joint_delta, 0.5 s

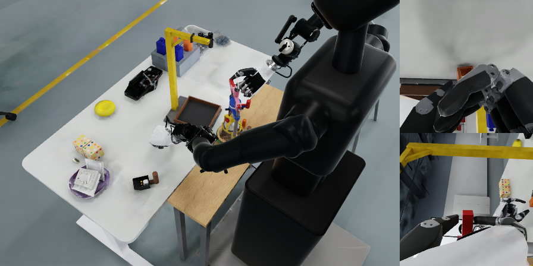R joints 78 -41 -14 112 77 -22 14, 385 -58 243, 70 71 6, 7 2 -100, 19, tips -15 123 191, -16 171 200, -26 128 150, -48 134 143, -69 139 137. L joints -49 17 -5 -57 69 23 30, 504 192 38, 26 -66 -70, 93 37 0, 35, tips 58 127 192, 60 185 201, 60 135 146, 80 139 136, 101 145 128. Camera -145 775 1143, 40 -48 -78, -77 -64 0

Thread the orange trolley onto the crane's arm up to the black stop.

R500500500500500500500505t500500500i500499500 L504438500581497494478465t500504499i500495499
